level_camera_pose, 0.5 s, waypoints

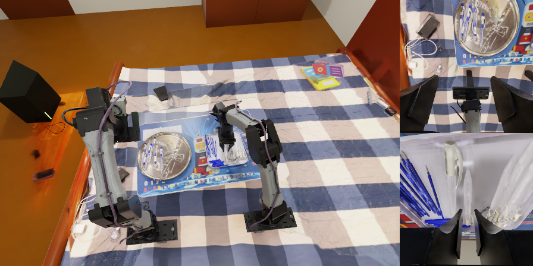R 110 958 507, 1 100 -3, 100 -1 5, 18. L -287 665 393, -3 89 45, 100 -2 9, 87. Camera 981, -2 85 53, 100 2 0
R527740377501600497600499505018 L428666348497589545600498509087

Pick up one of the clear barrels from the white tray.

R527744377500600498600500505017
